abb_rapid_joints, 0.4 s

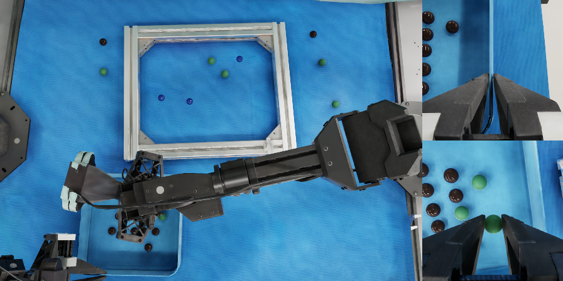R joints 13 49 -41 -7 68 25, -113 132 68, 5 25 -97, 98 -18 1, 14. L joints -65 8 44 -104 -44 54, -258 193 62, 0 -73 -68, -100 0 0, 3. Camera -159 11 791, 21 -3 -98, 2 -100 3
T_ROB_R: MoveAbsJ [13.0,49.1,-41.0,-6.8,68.3,25.2], vmax, fine, tool0;
T_ROB_R: g_MoveTo 14.0;
T_ROB_L: MoveAbsJ [-64.6,8.1,44.3,-104.0,-43.8,53.8], vmax, fine, tool0;
T_ROB_L: g_MoveTo 2.6;

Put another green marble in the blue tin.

T_ROB_R: MoveAbsJ [13.6,53.7,-44.5,-7.3,67.1,26.1], vmax, fine, tool0;
T_ROB_R: g_MoveTo 0.0;
T_ROB_L: g_MoveTo 0.0;
